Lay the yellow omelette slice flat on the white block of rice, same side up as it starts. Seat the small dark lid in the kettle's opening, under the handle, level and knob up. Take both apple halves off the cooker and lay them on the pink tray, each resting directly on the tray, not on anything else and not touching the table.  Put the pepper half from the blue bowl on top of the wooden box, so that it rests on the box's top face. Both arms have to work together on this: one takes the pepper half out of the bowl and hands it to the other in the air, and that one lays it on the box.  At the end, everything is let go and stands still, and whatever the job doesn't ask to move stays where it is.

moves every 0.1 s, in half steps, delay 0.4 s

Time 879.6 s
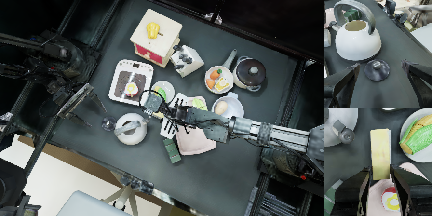C582 R500669265466593514540501592027 L440665260571527435433499426067

R501510508 L502498504
R501512508 L502498504
R503514507 L502498504
R505512507 L502498504
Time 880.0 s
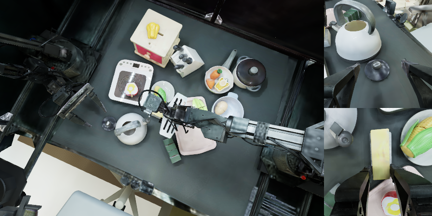C582 R499671265465593514540501592027 L440665260571527435433499426067

R505506507 L502498504
R506504508 L502498504
R507504506 L502498506
R505502507 L502498504
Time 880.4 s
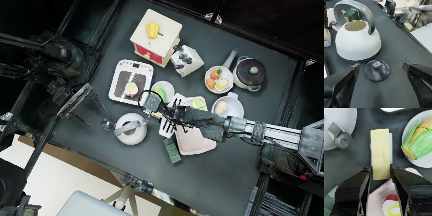C582 R498673265464592514540501592027 L440665260571527435433499426067

R505502507 L502498504
R507504506 L502498504
R505502507 L502498506
R504504505 L502498504
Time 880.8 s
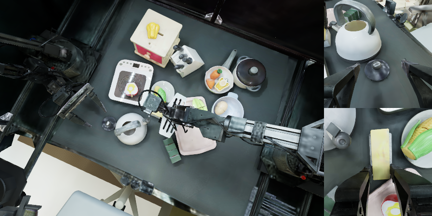C582 R498673266465592514540501592027 L440665260571527435433499426067

R504502505 L502498506
R504502505 L502498506
R504502505 L502498504
R505502507 L502498506
R504502505 L502498506
R504502505 L502498506
R504502505 L502498504
R504504505 L502498506
R502500506 L504498505
R504504505 L502498504
R504504505 L502498506
R504502505 L502498506
R504502505 L502498506
R502500506 L502498504
R503502503 L502498506
R503502503 L502498504
L502498506
L502498506
R503500501502500499515 L502498504
R503502501500500500515 L502496504
R500500500500500500510 L502498504
L502498506
